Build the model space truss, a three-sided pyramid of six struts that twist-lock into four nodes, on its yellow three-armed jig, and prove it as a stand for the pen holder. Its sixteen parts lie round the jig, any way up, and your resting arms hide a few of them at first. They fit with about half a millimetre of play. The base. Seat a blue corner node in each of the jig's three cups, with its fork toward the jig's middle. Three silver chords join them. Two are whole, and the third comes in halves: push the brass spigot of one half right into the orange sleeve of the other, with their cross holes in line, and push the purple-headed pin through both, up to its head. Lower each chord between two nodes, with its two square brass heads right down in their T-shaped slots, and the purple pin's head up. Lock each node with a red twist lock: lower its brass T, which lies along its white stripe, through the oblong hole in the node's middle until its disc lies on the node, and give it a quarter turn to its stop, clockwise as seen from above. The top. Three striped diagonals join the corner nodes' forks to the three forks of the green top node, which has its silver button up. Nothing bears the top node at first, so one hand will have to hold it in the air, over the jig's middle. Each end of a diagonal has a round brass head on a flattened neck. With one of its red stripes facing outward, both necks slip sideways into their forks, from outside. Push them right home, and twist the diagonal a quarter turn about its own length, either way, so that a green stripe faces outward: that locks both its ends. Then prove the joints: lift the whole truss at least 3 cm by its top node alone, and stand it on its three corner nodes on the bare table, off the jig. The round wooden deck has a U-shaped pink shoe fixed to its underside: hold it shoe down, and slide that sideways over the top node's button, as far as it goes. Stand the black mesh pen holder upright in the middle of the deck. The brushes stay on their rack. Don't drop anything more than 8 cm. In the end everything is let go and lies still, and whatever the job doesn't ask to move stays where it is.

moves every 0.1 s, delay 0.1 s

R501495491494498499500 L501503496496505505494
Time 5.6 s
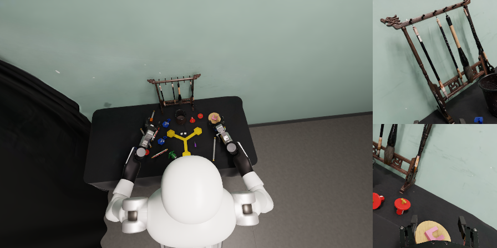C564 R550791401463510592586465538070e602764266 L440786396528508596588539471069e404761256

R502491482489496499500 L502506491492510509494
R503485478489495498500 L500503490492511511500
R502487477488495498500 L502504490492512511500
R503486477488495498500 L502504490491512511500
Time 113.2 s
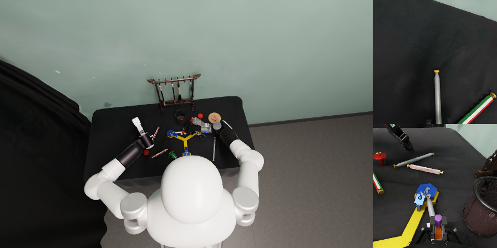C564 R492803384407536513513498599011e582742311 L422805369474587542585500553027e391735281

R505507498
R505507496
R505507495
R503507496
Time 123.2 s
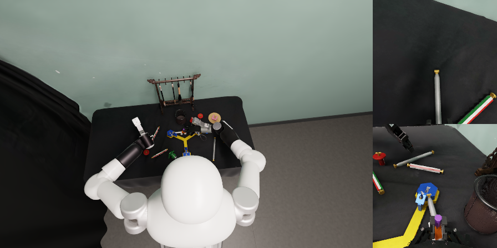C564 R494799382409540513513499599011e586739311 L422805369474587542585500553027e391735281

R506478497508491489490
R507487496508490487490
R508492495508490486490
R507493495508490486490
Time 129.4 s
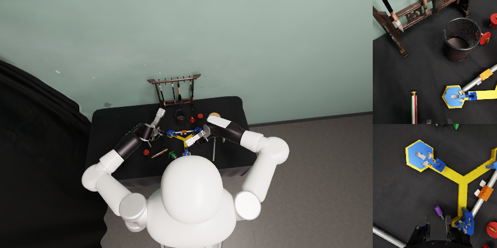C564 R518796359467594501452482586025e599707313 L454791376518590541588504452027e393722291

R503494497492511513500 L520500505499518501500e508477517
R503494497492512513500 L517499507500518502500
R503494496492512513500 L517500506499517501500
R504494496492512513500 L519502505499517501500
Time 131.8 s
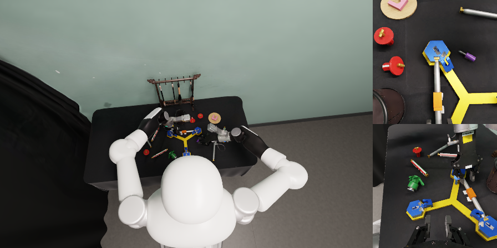C564 R519784355413549507515513598025e620720291 L484807383539592505511501401027e426714315

R500501498 L500502499
hold
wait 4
L502506501
L503511501
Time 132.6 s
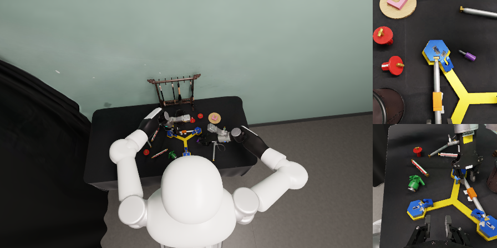C564 R519784354413549507515513598025e620720291 L484808383539592505511501401027e427715315

L503512500499500500500
L502509500
L502507500
L502507500
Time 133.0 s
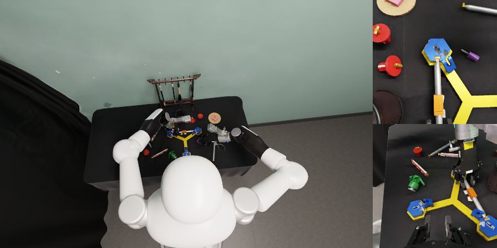C564 R519784354413549507515514598025e620720291 L485812383539592504510500401027e429718315

L502507500
L502507500
L502507500
L501504500
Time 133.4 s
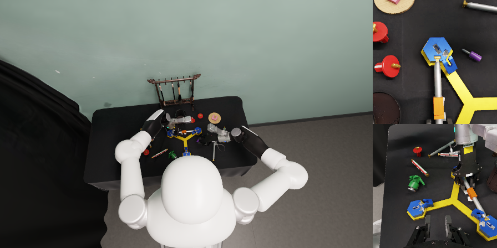C564 R519784354413549507515514598025e620720291 L486815383539592504510500401027e431719315

hold
hold
hold
L500500501499500500473
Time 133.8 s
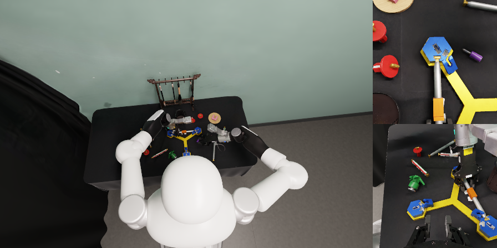C564 R519784354413549507515514598025e620720291 L486815383539592504510500401027e432720315

L500500501499500500473
L501500500500500500484
L501500500500500500489
L501500500500500500489
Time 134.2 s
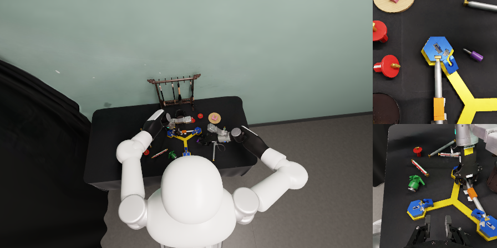C564 R519784354413549507515514598025e620720291 L486815384538592504511500401012e432720315

L500500500500500500489
L500499500
L501498500
L501497500500500499490
L500496500
L500497500
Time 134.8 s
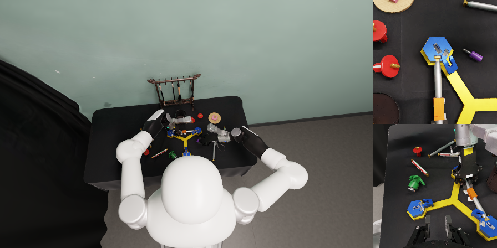C564 R519784354413549507515514598025e620720291 L486815383539592504510500401012e432720315

L500497501
L501498501
L501498501
L500498501
L500498501
hold
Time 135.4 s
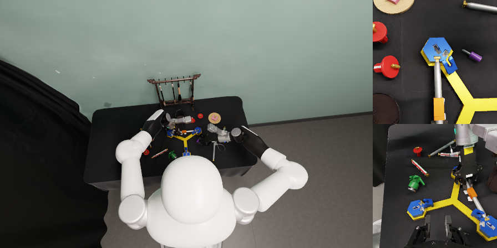C564 R519784354413549507515514598025e620720291 L486814383539592504510500401012e431719315

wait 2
L500498500
L500497500
L500497500
L500497500
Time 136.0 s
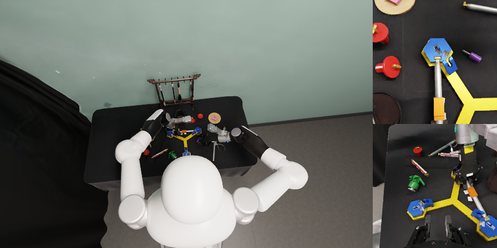C564 R519784354413549507515514598025e620720291 L486813384539592504510500401012e431719315

L500498500
hold
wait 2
L500499499500500499490
L500498499
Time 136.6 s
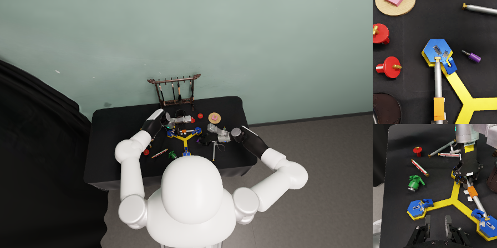C564 R519784354413549507515514598025e620720291 L486812383540592504511500401012e430718315

L500497500500500498490
L501496500
L500496499
L500495499
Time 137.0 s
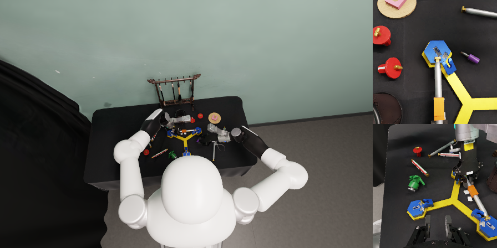C564 R519784354413549507515514598025e620720291 L486811383541591504510499401012e429718315

L500497500
hold
hold
hold
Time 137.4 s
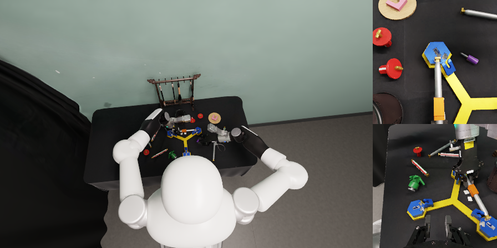C564 R519784354413549507515514598025e620721292 L486810383541591504511500401012e428716315

R485497497 L500491498501501500490
R471494495 L500482497
R462490493 L499476499502501499490
R475492496 L500484500
R489495498 L500486490508502500490
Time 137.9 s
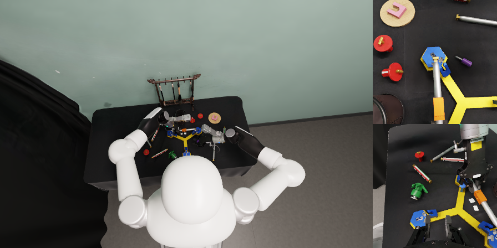C564 R508782351413549506515514598025e618721294 L486803383542591505509501400012e422712313

R498498502 L501485479515505501490
R499498502 L499482473517507500490
R499498502 L499483473517506500490
R499499502 L499485472517506500490
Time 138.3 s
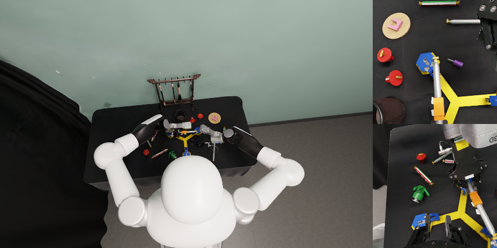C564 R508782351413549506515514598025e618721294 L487797374542588524502526403012e408707307

R499499502 L500485471517507500490
L500487473515506500490
L500490477512505500490e480503483
L499492482510504500490e484504486
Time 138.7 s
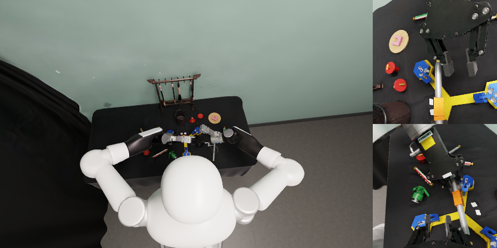C564 R508782352413549506515514598025e618721294 L487791364544581540493547412012e398706299

L500496489505502500490
L500498491504501500490
L500497492505502500490
L500498490504502500490
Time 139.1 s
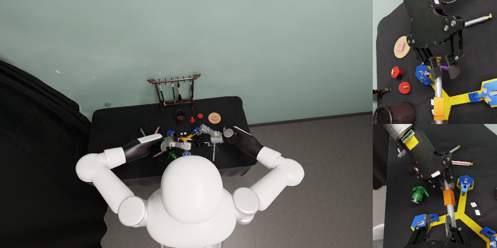C564 R508782352413549507515514598025e617721294 L488788360545577546491555417012e394706296

L499498492504502500490
L499498492504502500490
L499498493504501500490
L500497493505501500490
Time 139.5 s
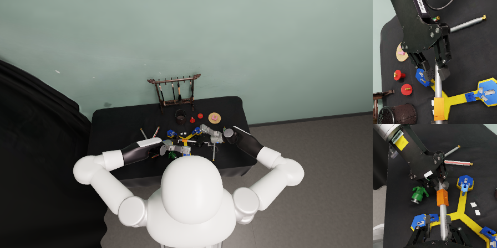C564 R508782352413549507515514598025e617721294 L488786358546573550489561421012e392706294

L500499494503501501490
L500502496
hold
hold
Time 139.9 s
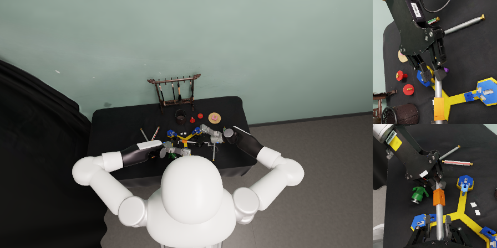C564 R507782352413548507515513598025e617722295 L488786357546573551488562422012e392706293

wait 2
R495503501501499502500
R490506503501499503500
R490510501500499502500
R493508500
R495507499
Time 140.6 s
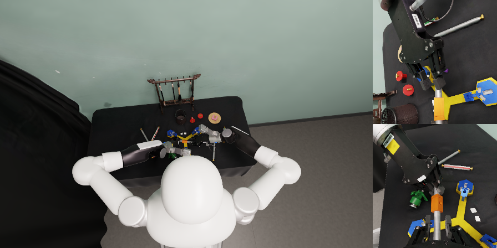C564 R504783353411546506514513598025e615724297 L488786357546573551488562422012e392706293

R495506498
R494507498
R494507499
R494507498
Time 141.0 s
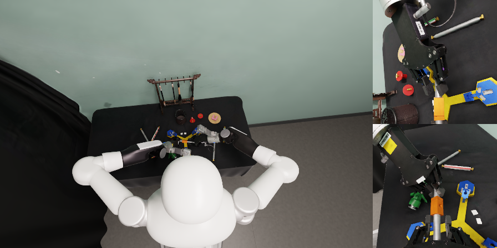C564 R501785353411546507514513598025e614725298 L488786357546573551488562422012e392706293

R497505498
R499504498
R501503499
R501503498
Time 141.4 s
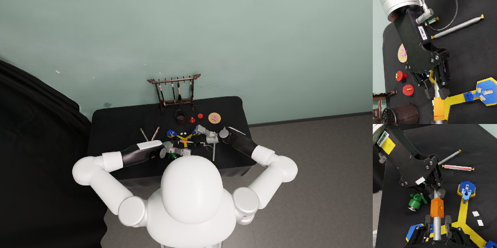C564 R501785353411546507514513598025e613725299 L488786357546573551488562422012e392706293

R501503498
R500503498
R500501499
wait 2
R500501499500500501474
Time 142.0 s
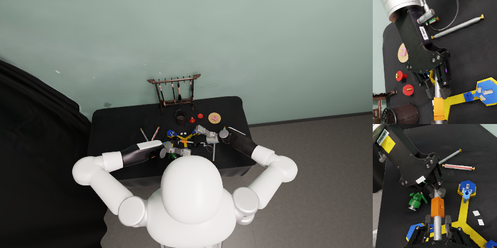C564 R501786353411546506514513598025e613725299 L488786357546573551488562422012e392706293

R500500499500500501474
R501501500500500500485
R501500500500500500489
R501500500500500500489
